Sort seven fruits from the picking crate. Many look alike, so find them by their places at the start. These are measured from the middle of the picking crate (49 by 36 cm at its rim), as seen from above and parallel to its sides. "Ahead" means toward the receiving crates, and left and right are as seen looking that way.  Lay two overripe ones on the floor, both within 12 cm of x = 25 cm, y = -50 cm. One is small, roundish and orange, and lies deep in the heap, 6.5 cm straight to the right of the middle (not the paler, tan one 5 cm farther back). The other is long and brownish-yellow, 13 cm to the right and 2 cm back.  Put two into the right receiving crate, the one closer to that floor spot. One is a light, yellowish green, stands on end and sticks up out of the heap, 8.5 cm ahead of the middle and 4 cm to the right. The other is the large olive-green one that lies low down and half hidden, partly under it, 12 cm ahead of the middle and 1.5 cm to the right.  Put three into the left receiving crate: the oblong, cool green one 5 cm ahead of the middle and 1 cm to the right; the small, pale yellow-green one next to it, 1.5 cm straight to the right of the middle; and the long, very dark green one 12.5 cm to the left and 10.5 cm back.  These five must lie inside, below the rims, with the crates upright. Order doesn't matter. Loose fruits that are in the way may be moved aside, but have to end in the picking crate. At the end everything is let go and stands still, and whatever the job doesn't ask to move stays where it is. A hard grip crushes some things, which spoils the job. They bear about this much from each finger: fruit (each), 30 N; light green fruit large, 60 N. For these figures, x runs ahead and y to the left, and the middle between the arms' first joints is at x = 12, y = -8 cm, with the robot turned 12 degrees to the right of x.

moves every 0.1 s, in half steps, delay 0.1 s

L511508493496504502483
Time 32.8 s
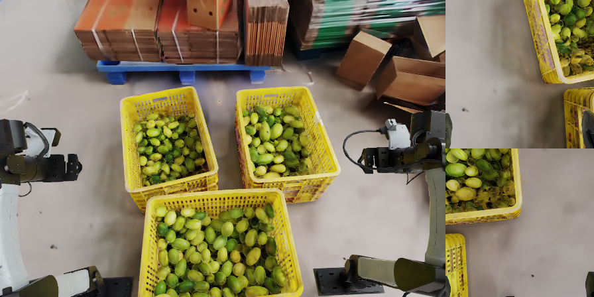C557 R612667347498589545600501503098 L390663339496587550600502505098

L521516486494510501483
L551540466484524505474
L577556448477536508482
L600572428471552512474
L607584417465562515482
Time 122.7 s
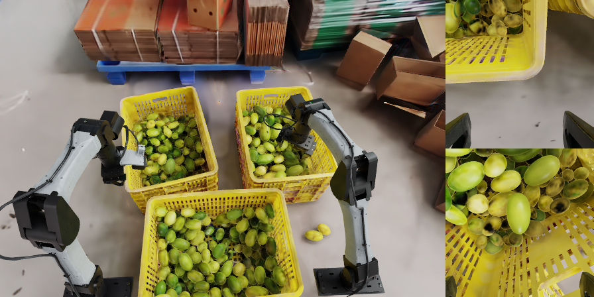C557 R568719389498600503588503452090 L415704355499600499521500402070

R500510498
R500508500
R500508502
R500508502
R500508502
R500508502
R500510500
R500510500
R500510500
R500510500
R500510500
R500508500
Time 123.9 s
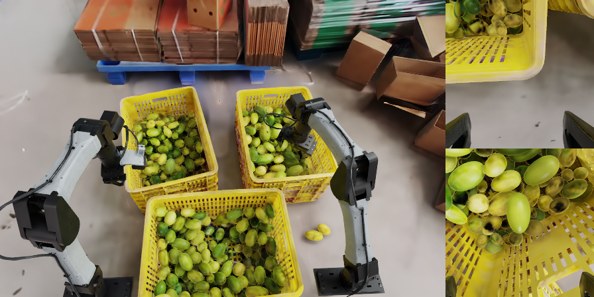C557 R568718389498600503588503452090 L415704355499600499521500402070

hold
hold
hold
hold
hold
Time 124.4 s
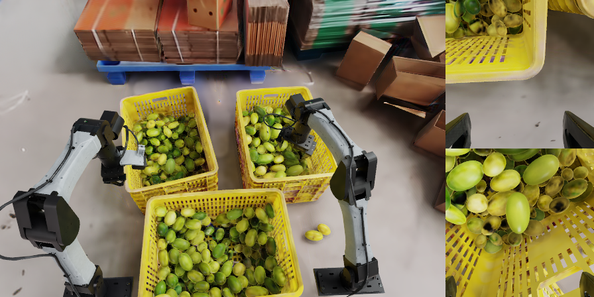C557 R568719389498600502588503452090 L415704355499600499521500402070

hold
hold
hold
hold
hold
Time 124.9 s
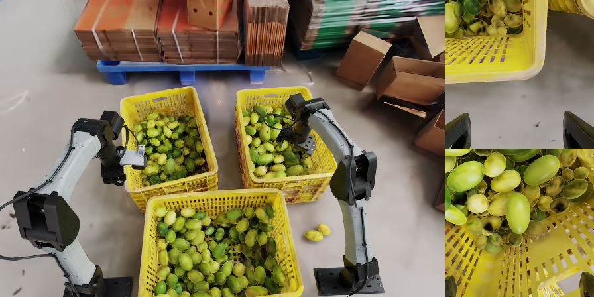C557 R568719389498600503588503452090 L415704355499600499521500402070

hold
hold
hold
hold
hold
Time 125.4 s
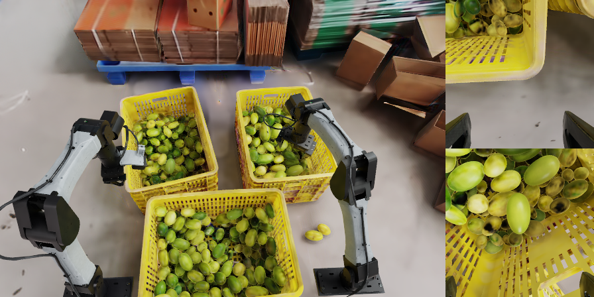C557 R568719389498600503588503452090 L415704355499600499521500402070

done
